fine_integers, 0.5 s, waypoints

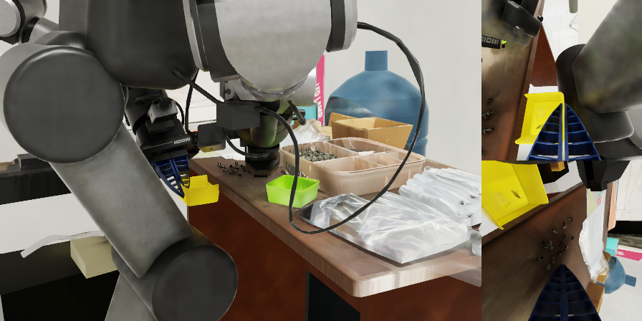R 206 28 16, 38 69 -61, 30 54 79, 0. L 62 52 -19, -2 -77 -64, -99 12 -11, 2. Camera -297 -723 267, 51 82 -26, 85 -53 0
20589,2760,1647,6607,25565,12480,0,6161,5206,-1912,15667,-18580,8467,226

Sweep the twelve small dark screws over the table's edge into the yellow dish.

20571,2707,956,6575,25588,12464,0,6167,5203,-1890,15665,-18581,8466,0
